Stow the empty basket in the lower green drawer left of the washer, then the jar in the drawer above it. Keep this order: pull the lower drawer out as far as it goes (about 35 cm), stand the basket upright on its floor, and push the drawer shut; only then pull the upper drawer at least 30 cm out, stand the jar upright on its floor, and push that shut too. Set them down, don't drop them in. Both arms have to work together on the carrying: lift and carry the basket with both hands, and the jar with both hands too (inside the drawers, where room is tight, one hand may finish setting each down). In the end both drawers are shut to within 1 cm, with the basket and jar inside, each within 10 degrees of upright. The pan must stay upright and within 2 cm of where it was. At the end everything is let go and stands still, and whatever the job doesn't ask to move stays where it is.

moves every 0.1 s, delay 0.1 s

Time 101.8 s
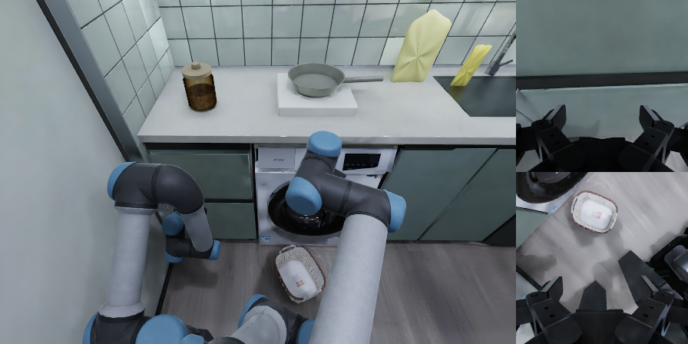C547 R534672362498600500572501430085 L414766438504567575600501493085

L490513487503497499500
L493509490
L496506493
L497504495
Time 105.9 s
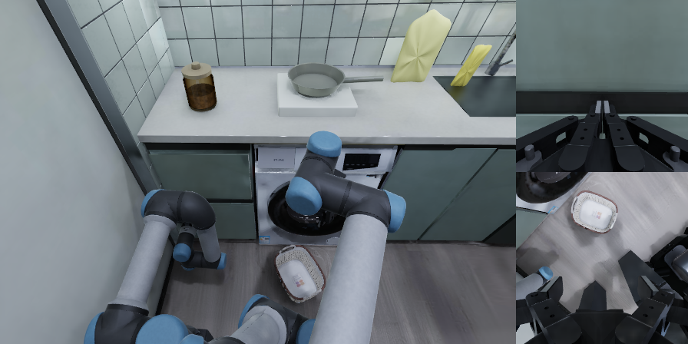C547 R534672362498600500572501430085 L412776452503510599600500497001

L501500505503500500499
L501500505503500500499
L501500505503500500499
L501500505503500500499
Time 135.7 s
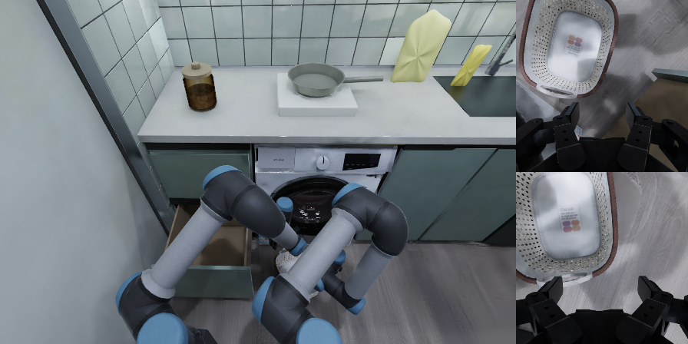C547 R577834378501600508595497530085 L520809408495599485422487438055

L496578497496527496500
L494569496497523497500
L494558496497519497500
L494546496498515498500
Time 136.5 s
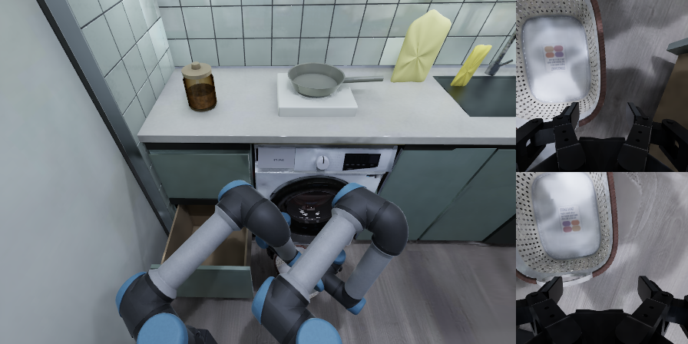C547 R577834378501600508595497530085 L519838406493598483406488469055

L498503500
L498502500
L498501500
L498501500
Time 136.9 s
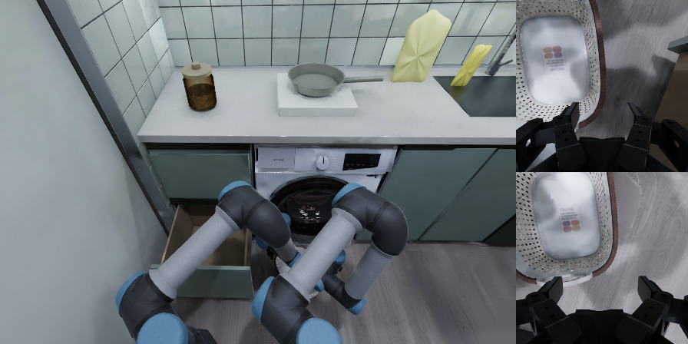C547 R577834378501600508595497530085 L519839406493598482405488470055

hold
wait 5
R501504504500500500470 L500503499
R502508508500500500470 L500507497
R503512512500500500470 L501510496
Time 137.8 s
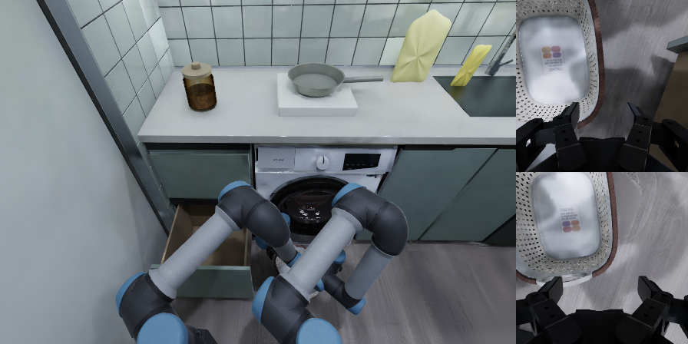C547 R577835379501600508595497530085 L518839406493598482405488470055

R502516514 L501513495
R502518515499501500482 L502514494500501499500
R502519515 L502515493
R502520515 L503515493
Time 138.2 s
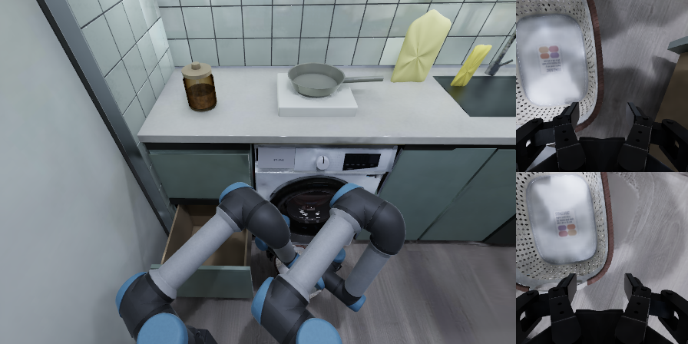C547 R579837382501600508595497530055 L518842405493598482405488470055

R502519514 L503514493
R501520512 L503515494501502500500
R501521511 L503516494
R501523510500501501500 L502517494
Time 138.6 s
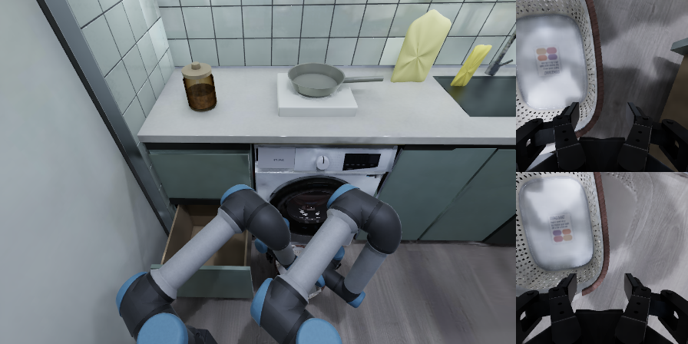C547 R580842386501600508596496529055 L517846404493598482405488470055

R501524509 L502518494
R500524509 L502519494
R500524509 L502519494
R500524509 L502519494
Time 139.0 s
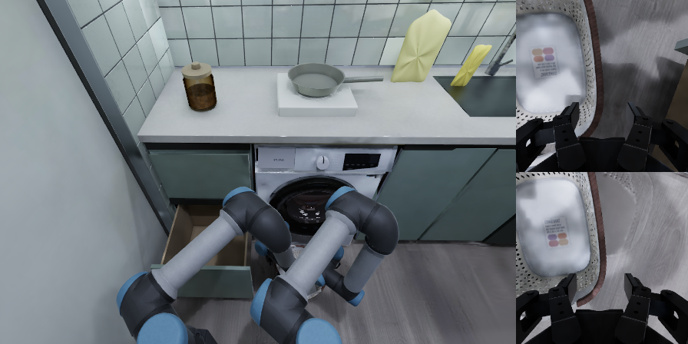C547 R581847389501600508596497528055 L517850402493598483405488471055

R499521507 L502516495
R499520505 L502515496
R498520503 L502514496
R498519501 L502513497
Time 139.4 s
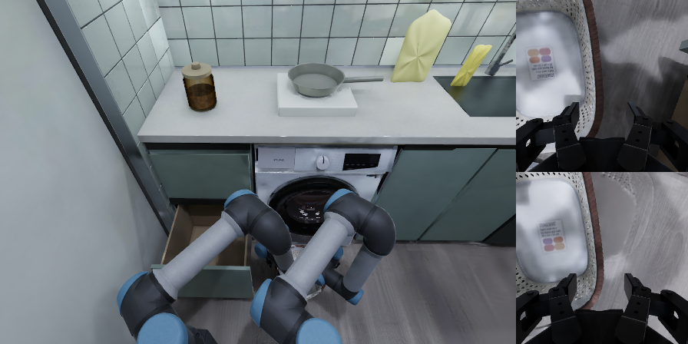C547 R581851391501600508596497528055 L517854401493598483405488471055

R498519500 L502513497
R498518499 L503512497
R498516499 L503511497
R497515499 L503510497
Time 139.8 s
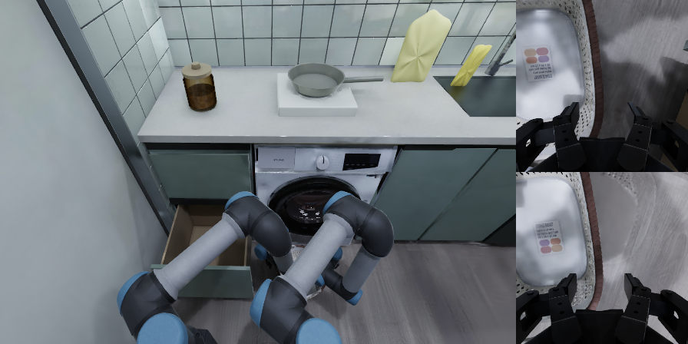C547 R581855392501600508596497528055 L517857401493598483405488471055

R497514499 L502509497
R497513498 L502508497
R497512498 L502507498
R498511498 L502506498
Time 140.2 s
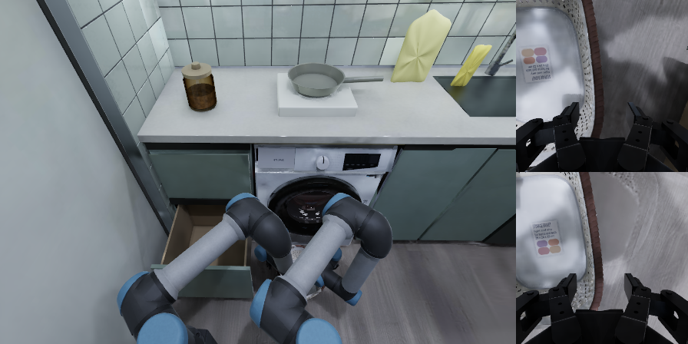C547 R581858392501600508596497528055 L517860400493598483405488471055

R498510498 L503506498
R498509498 L503505498
R498509498 L503505498
R497508498 L503504498
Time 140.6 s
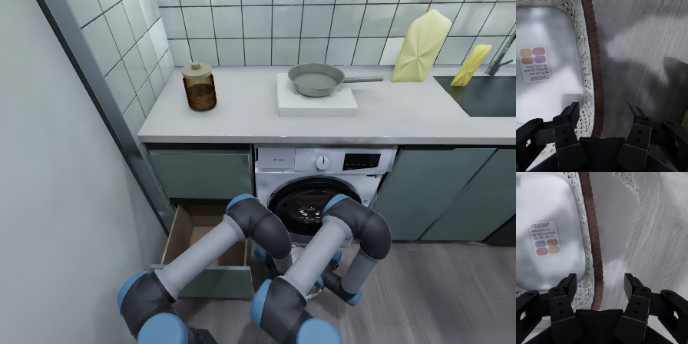C547 R581860392501600508596497528055 L517861400493598483405488471055

R497508498 L503504498
R497507498 L503504499
R497507498 L503503499
R497507498 L503503499
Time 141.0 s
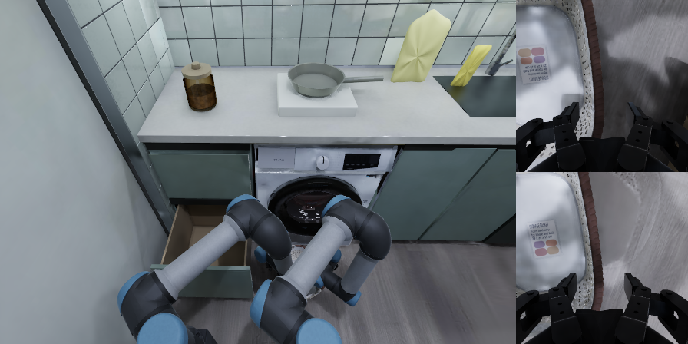C547 R581861393501600508596497528055 L517862400493598483405488471055

R498507498 L502503498
R498507498 L502503498
R498507498 L502503498
R497507497 L503503498
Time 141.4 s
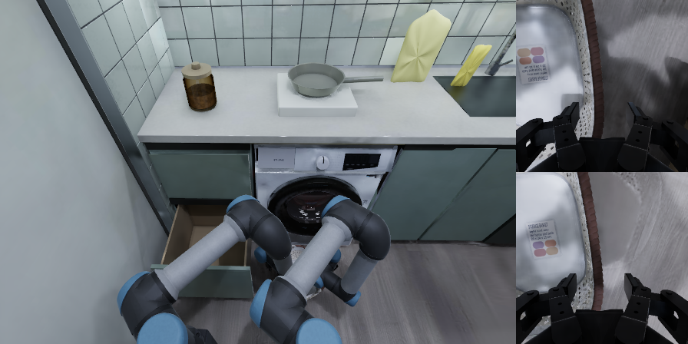C547 R581862393501600508596497528055 L516863400493598483405488471055

R497507497 L503503499
R497506497 L503503499
R497505498 L503502499
R498504498 L503502499
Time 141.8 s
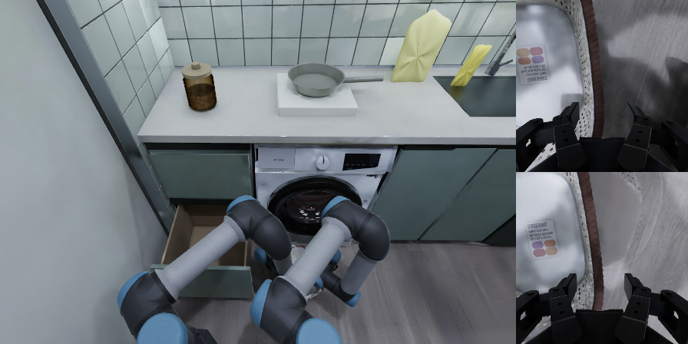C547 R581863393501600508596497528055 L516863400493598483405488471055

R498503498 L503501499
R498503498 L503501499
R498502498 L503500499
R499501499 L502500499
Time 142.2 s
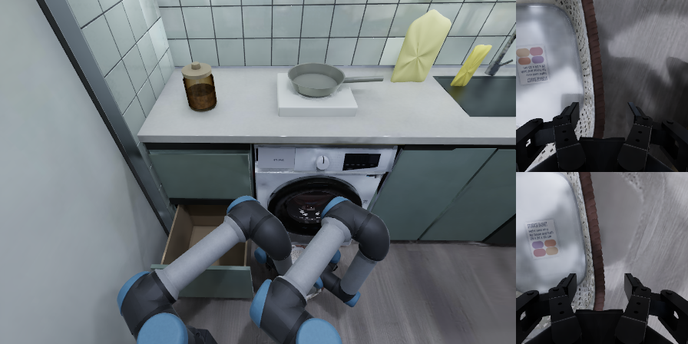C547 R581864392501600508596497528055 L517864400493598483405488471055

hold
hold
hold
hold
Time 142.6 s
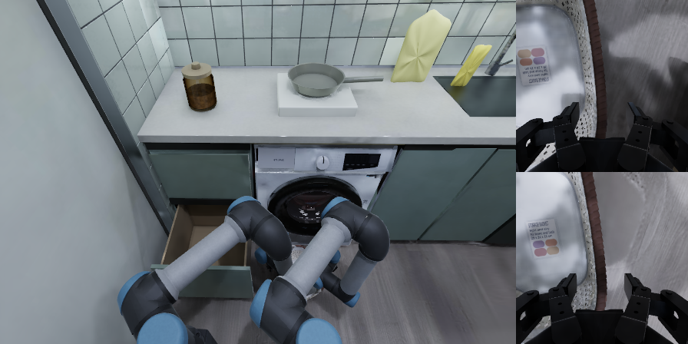C547 R581864392500600508596497528055 L517864400493598483405488472055

hold
R500499500500501500460 L499499500499500500460
R500498500500501500460 L499498500499500500460
R500497500500501500460 L499498500499500500460
R500497500 L499497500
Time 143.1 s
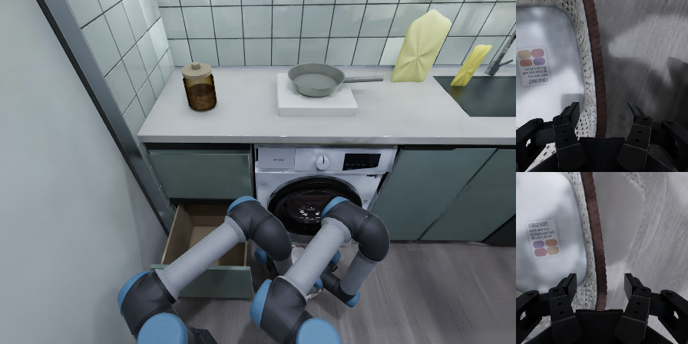C547 R581864392500600508596498528048 L517864399493598483405488472048

R501496500500500500460 L499496501500500500460
R501496501500500499472 L500495502500500500474
R502496501500500499485 L499496502500500500484
R502496502500500499485 L499497502500500500484
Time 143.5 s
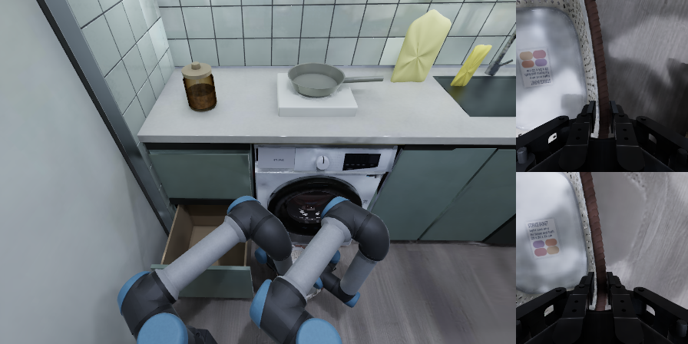C547 R580864392500600507596498527015 L517863399493598482405488472016

R502497502500500499485 L499497502500500500484
R502497502 L499497502
R502497502 L499497502
R502497502 L499498501
R502498501 L499498501
R502499501
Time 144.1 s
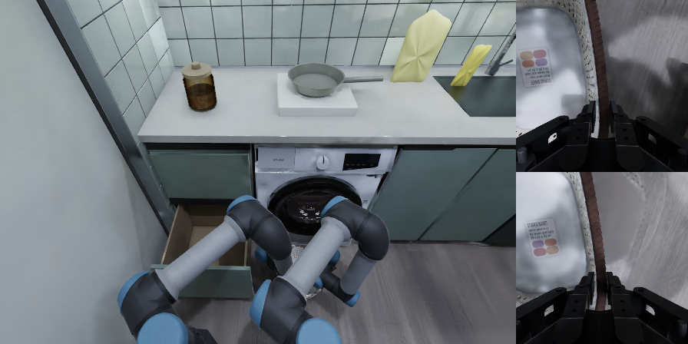C547 R580863392501600507596497527014 L518863399493598482405488472016

R502499500
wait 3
R500484496 L497485494
R499468492500499500490 L495469489500499500490
R495450494500496500490 L491451485500496500490
